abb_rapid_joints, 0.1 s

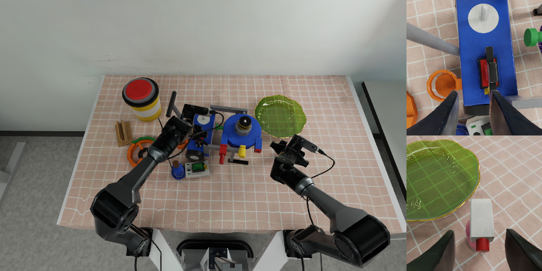R joints 30 80 -43 -63 52 105, 326 -291 151, 62 -45 -64, -59 -81 0, 44. L joints -31 94 -87 10 59 -22, 368 103 209, 45 -8 -89, -23 -97 -2, 27. Camera -42 36 947, 47 2 -88, 1 -100 -2
T_ROB_R: MoveAbsJ [30.4,80.4,-43.2,-63.1,51.9,104.8], vmax, fine, tool0;
T_ROB_R: g_MoveTo 44.5;
T_ROB_L: MoveAbsJ [-31.3,94.4,-86.8,10.2,59.4,-21.8], vmax, fine, tool0;
T_ROB_L: g_MoveTo 27.2;

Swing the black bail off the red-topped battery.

T_ROB_R: g_MoveTo 45.3;
T_ROB_L: MoveAbsJ [-33.6,96.1,-85.3,14.2,55.6,-29.1], vmax, fine, tool0;
T_ROB_L: g_MoveTo 25.7;
